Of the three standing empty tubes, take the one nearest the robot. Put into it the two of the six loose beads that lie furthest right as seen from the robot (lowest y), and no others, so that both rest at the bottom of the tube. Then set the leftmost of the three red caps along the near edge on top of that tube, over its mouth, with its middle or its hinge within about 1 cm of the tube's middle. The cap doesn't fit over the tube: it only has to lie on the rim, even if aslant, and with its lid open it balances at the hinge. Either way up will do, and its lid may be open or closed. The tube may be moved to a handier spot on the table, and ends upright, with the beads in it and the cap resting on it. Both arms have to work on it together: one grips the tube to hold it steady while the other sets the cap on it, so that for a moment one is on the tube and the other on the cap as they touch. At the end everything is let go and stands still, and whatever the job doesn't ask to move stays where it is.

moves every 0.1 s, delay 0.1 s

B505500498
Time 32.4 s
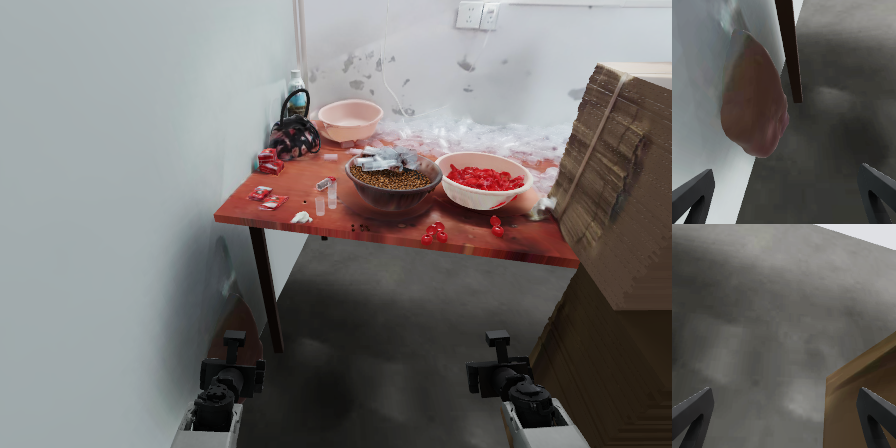C536 R590688366508561579599485501089e581657215 L439684365490559580599514502089e452657213 E500536

R500497501 L501502499 B510501499
R500497501 L501502499 B515501499
R500498501 B518502500
R500498501 B519502500
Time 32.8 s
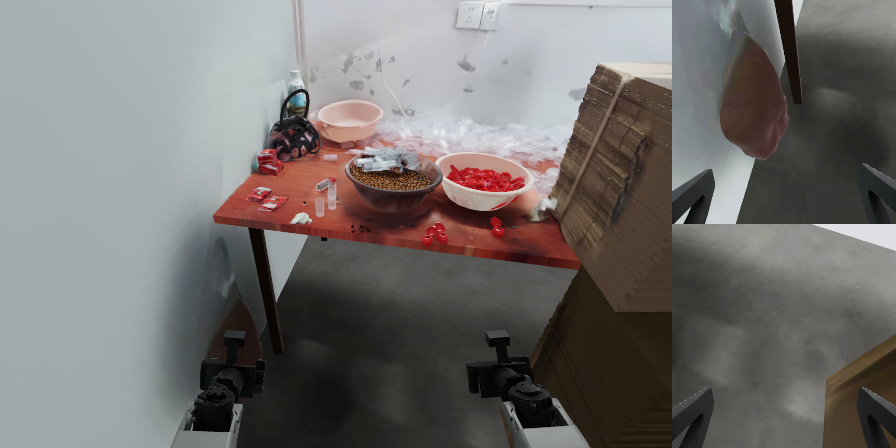C536 R590687367508561579599485501089e581657215 L439684365490559580599514502089e452657213 E500536

B519502500
B519503500
B520503500
B520503500
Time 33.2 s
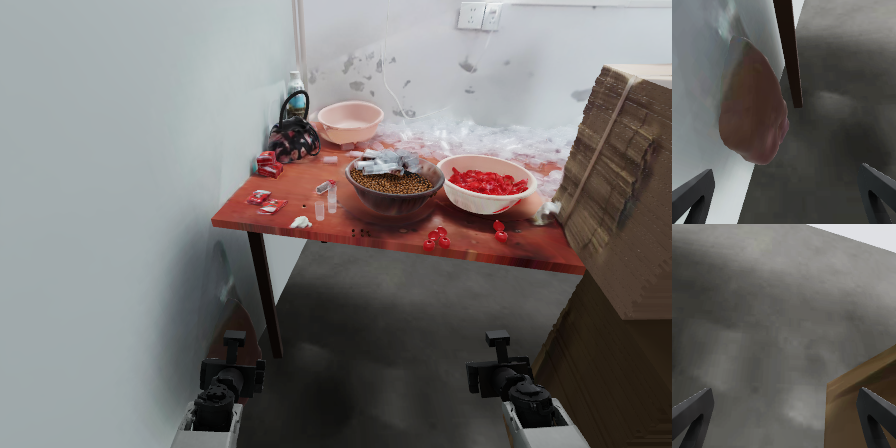C535 R589686370509561579599485500089e579655218 L439682370491559580599514501089e449655218 E500536

B520503500
B520503500
B520503500
B519503500
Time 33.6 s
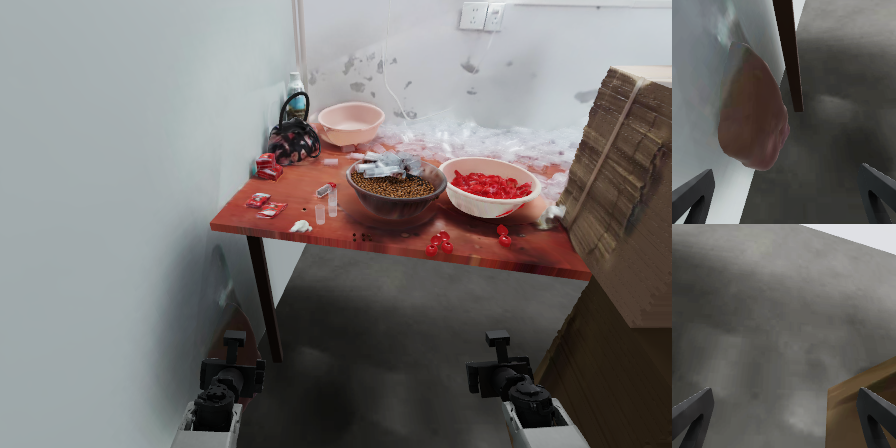C535 R587686365509561579599485500089e577655214 L437682365491559580599514501089e447656213 E500536

B519503500
B519503500
B519503500
B520503500
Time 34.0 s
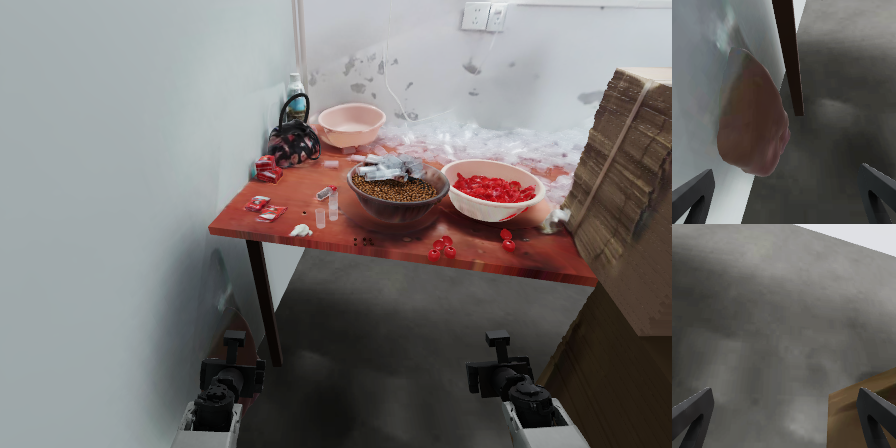C535 R588688366509561579599485500089e578657214 L438684365491559580599514501089e449657213 E500536

B520503500
B520503500
B520503500
B519503500
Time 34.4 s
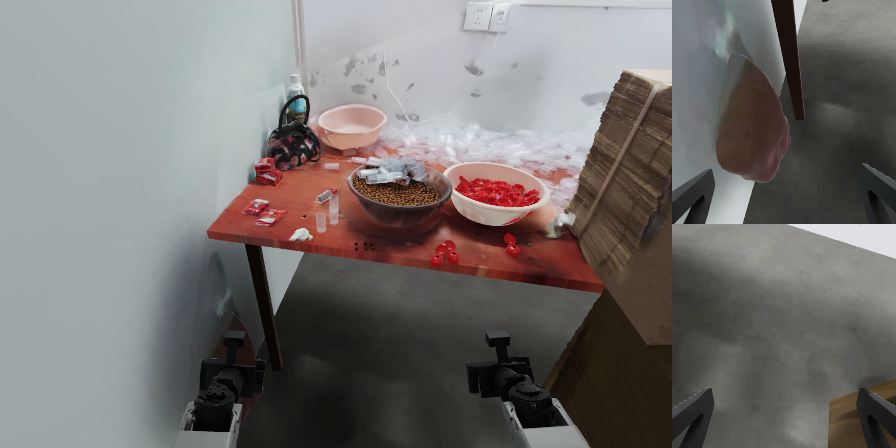C535 R593686368508561579599485501089e584655216 L442682366490559580599514502089e454655214 E500536

B519503500
B519503500
B520503500
B520503500
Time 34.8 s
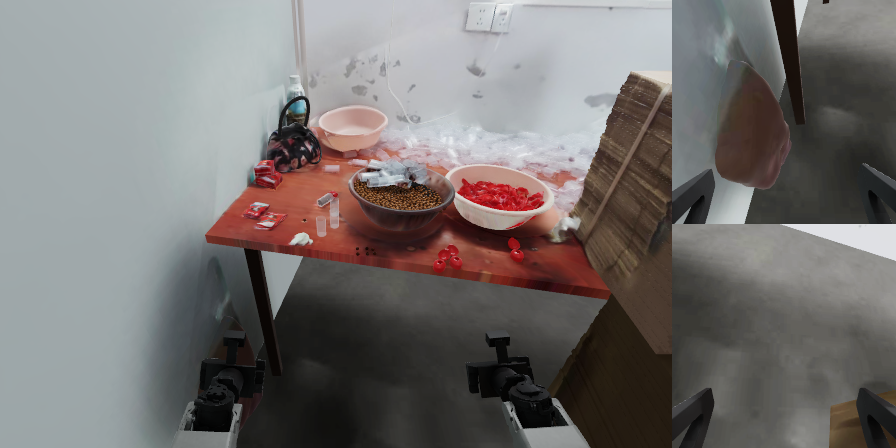C536 R591688367508561579599485501089e581657216 L440684366490559580599514502089e452657214 E500536

B520503500
B515502500
B510502500
B505502500
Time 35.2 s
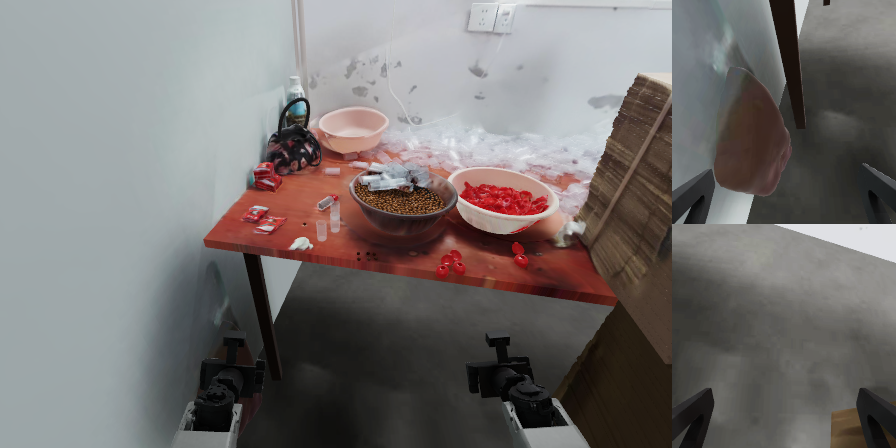C536 R590688366508561579599485501089e581657214 L440684364490559580599514502089e452657212 E500536

hold
hold
hold
R493490501499497500460 L505489501500503499460
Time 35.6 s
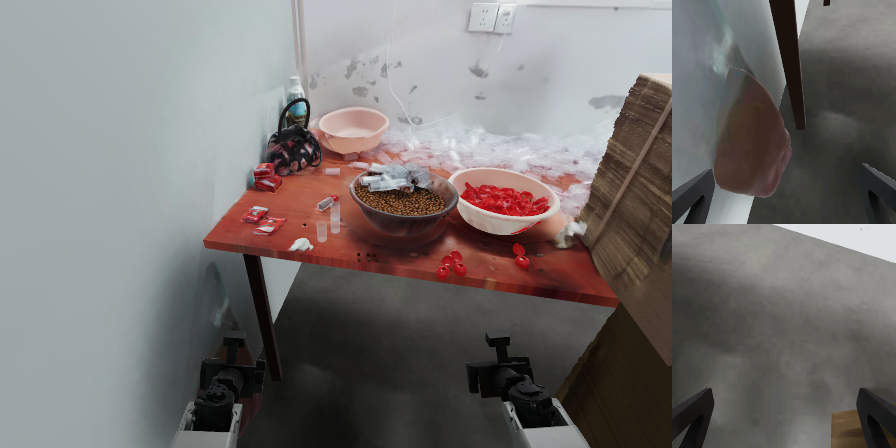C536 R590688365508561579599485501089e582657214 L440684364490559580599514502089e451657212 E500536

R485480501499493501460 L509478502500507499460
R474461503498488501460 L515458504501513498469
R469447505498485501463 L517443507503516497490
R464436507498482501479 L518432510504518497500
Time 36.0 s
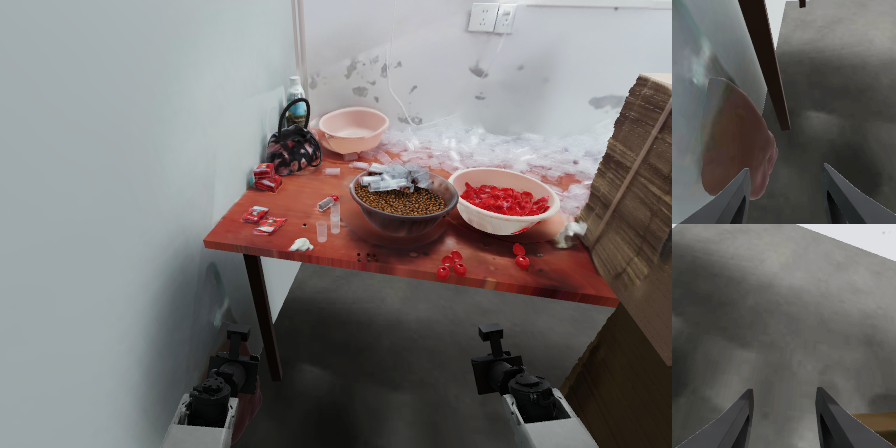C536 R582680365498564577598488513031e587656215 L445676364503560580599510489044e445656213 E500536

R464432508498481501493 L520429510503519498500
R467436505497482500500 L521429510503520498500
R481457505499489499500e610449542 L510454508503512499500
R475451503496486498500e618431556 L509455508502511499500
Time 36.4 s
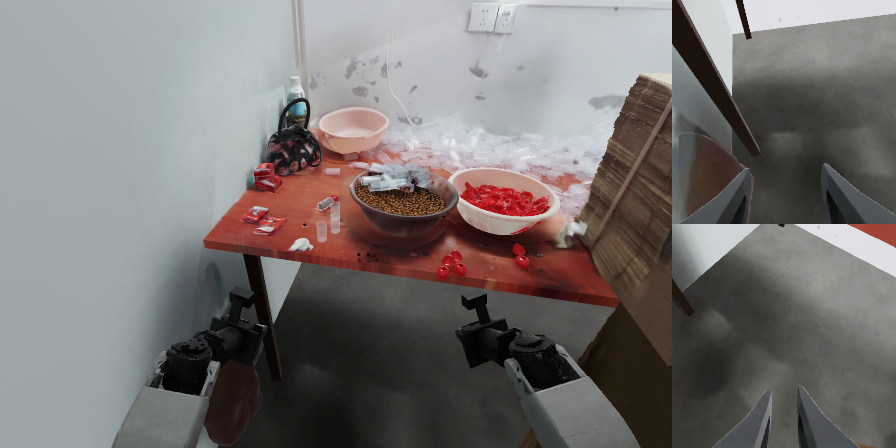C536 R568659367479564574594491534016e602652225 L454650367527556578593506464044e430652221 E500536

R461440506493479499500e618413577 L520452514501517497500
R449424513492473499500e612396599 L528442525502524496500
R445416529492471499500e593388616 L516439547505518498500e465465570
R442415541491469499500e573383627 L513448558503513499500e476463576
